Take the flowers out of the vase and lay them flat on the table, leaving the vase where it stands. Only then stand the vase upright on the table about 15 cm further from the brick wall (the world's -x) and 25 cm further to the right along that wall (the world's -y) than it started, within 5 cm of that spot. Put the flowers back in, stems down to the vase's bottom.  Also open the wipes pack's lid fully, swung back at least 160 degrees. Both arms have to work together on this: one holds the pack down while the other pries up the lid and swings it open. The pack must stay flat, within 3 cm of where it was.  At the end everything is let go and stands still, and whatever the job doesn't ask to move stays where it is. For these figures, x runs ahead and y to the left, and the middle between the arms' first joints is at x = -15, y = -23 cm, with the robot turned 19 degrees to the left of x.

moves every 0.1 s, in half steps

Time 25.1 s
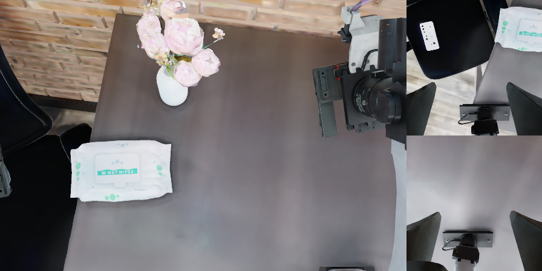C572 R554689321489589544598502521087 L411687294490587549598500519087

R486508499502496502500 L510512503502494494500
R472516500504492502500 L520522506505488488500
R438534497509482507483 L547548510512474473484
R404542492517474511483 L571562512521460462484
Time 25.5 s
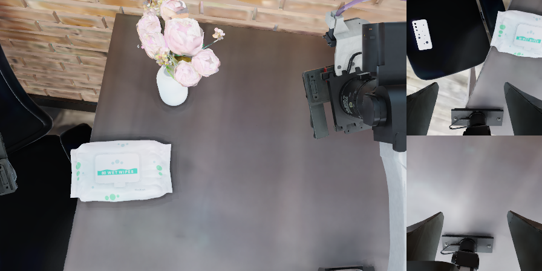C572 R549694323485588545596502528075 L414695296491586550596494526076

R381550483519470516476 L596576510524450448478
R373556480517470517485 L604582510525444440487
R369564480515470519478 L605586512525440436480
R369566482513470519485 L603588512523438434487
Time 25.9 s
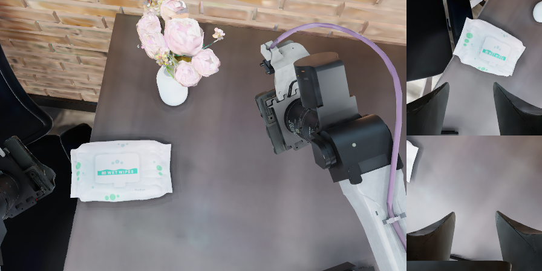C572 R527705322469581550588504548046 L429711299499578562583466545050

R373568480513470517478 L598584510521440433483
R375566480513468517485 L585582511517438435490
R377566478513468517478 L579594512517434433488
R377564480513468517486 L575606514519430431493
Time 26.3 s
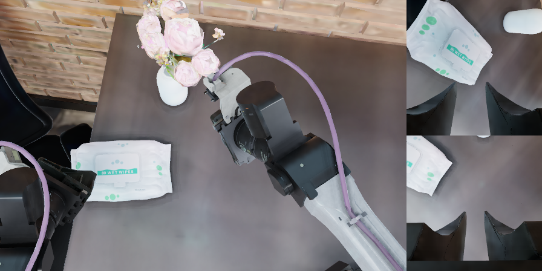C572 R505717321452571551576505565018 L445727302506568573554436555033

R383572481513468515486 L560608507515432435495
R387582481509466513493 L542600505511436441500
R391598477509462511490 L518570505508446454500
R387606477513456511495 L506550504505458466500
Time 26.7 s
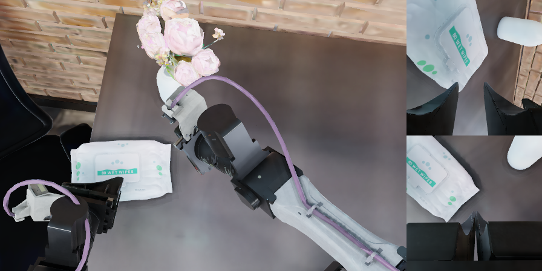C572 R485730322436560548562504578000 L455742303504560580520421559031

R404606474511456509500 L496526504502472480500
R422600472509458507500 L492510501501482490500
R446570476508468505500 L494500504500488496500
R460544477506474504500 L496500502502494498500
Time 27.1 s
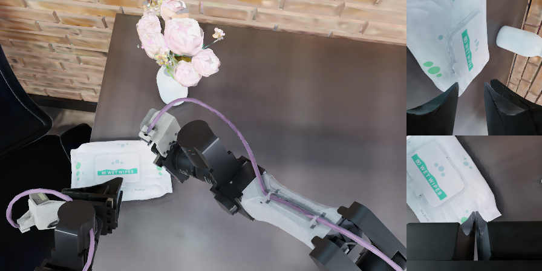C572 R474745320426555540548501588000 L454744304501560580510421560031

R475520480502482502500
R485508485500488502500
R489502485500490502500
R489502487500492502500
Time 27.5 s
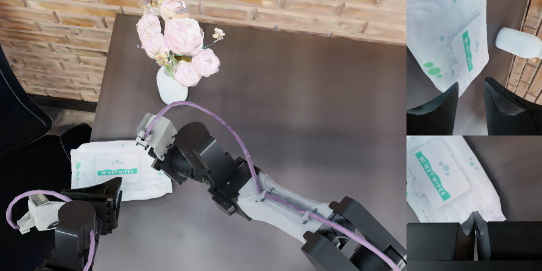C572 R472746320425554537545500589000 L454745304500560580509420560031

R489502487500494502500
R491502487500494502500
R493502489
R496502494
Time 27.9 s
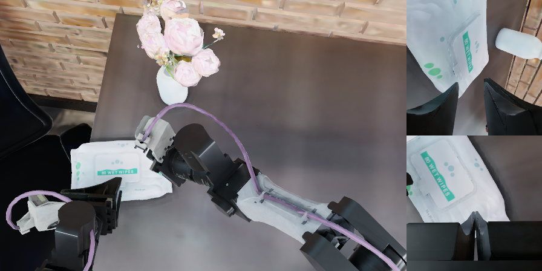C572 R471747319424554536543501590000 L454745304500560580508420560031

R498502496
hold
hold
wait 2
R498504500 L500504498
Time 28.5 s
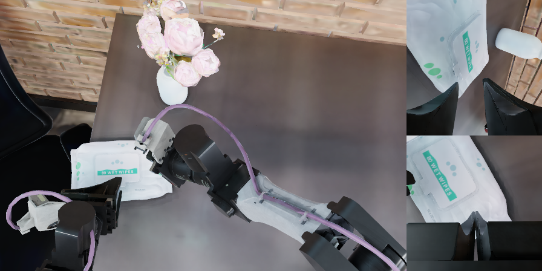C572 R471747318423553535542501591000 L454745304500560580508420559031

R496510496 L498510496
R495520492 L496518494
R493530487 L496522494
R497532492 L496524498
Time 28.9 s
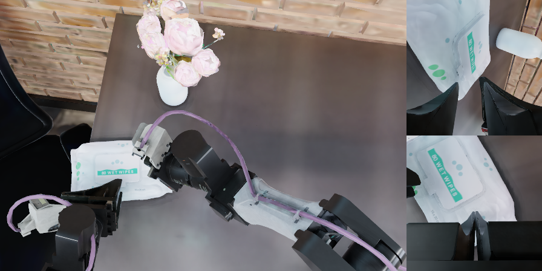C572 R469750316422553534540500592000 L454747303500558581508419558031

R502532498 L496526500
R506528504498506498500 L496522500
R506530504498506498500 L498518500
R508534503496506496500 L498512500
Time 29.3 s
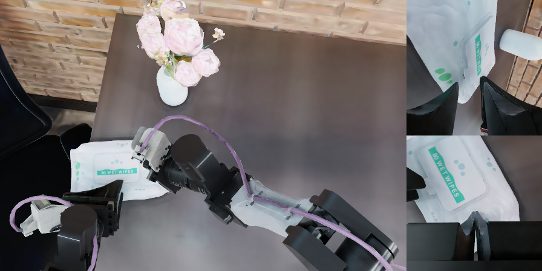C572 R468751316421550534539499592000 L454749303500559581508419558031

R512536501494506494500 L498510498
R514534499492506493500 L498508498
R514532497493506491500 L498506498
R514532497493506491500 L498504500
